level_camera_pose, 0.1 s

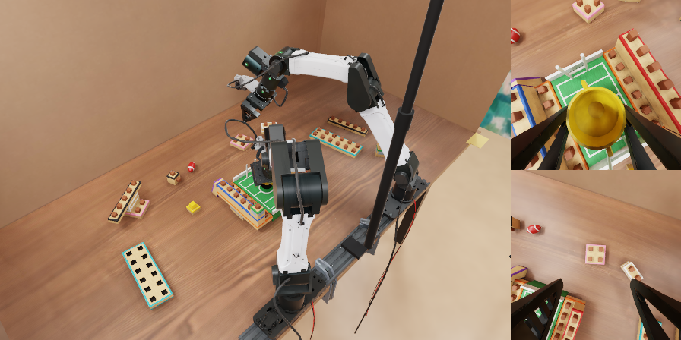R -10 750 1044, -37 90 22, 48 -1 88, 91. L 35 821 808, -14 82 55, 97 -1 26, 64. Camera 912, 0 70 71, 100 0 0
R498687511463590522548499588091 L509705452486582555597499526064

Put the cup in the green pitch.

R494702513464590523553499585092 L509705452486582555597499526059
